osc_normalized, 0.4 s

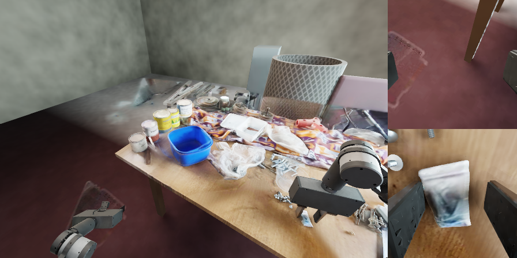R 437 -385 17, 3 -1 -100, -30 -95 1, 47. L 562 401 -169, 72 1 -69, 2 -100 1, 86. Base. Camera 143 2 574, 83 1 -55, 1 -100 -1

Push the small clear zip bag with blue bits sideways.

[-0.047, -0.090, -0.002, 0.005, -0.002, 0.003, -0.08, 0.000, 0.000, 0.000, 0.000, 0.000, 0.000, -1.00, 0.000, 0.000, 0.000]
